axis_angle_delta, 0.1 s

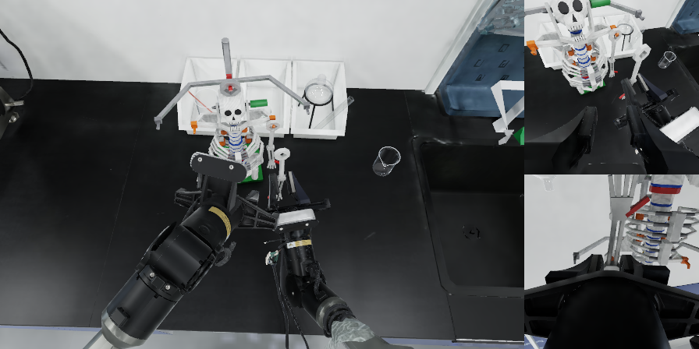R 490 -41 223, 96 22 19, -21 98 -2, 17. L 413 34 310, 69 -22 -69, -26 -96 5, 31. Camera 170 -13 839, 47 2 -88, 4 -100 0

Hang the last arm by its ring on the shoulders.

right position: -2.2 2.6 -0.1; rotation: -0.32 0.86 0.39 2.8; gripper: 0.0
left position: 0.1 -0.3 0.0; rotation: -0.96 0.26 -0.01 1.9; gripper: 3.0
